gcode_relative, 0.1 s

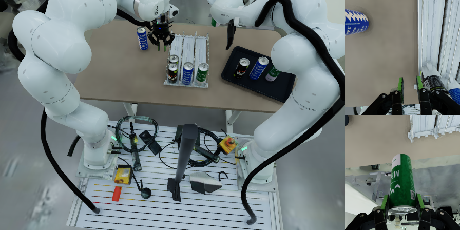R 702 -164 216, 55 -9 -83, 16 99 -1, 53. L 454 127 133, -7 -1 -100, -1 -100 1, 29. Camera -305 16 907, 43 3 -90, 8 -100 1

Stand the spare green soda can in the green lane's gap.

T1 G91 G1 X-11.5 Y-2.8 Z0.2 A0.0 B0.1 C0.3 S12.7
T2 G91 G1 X0.0 Y0.0 Z0.0 A0.0 B0.0 C0.0 S29.7
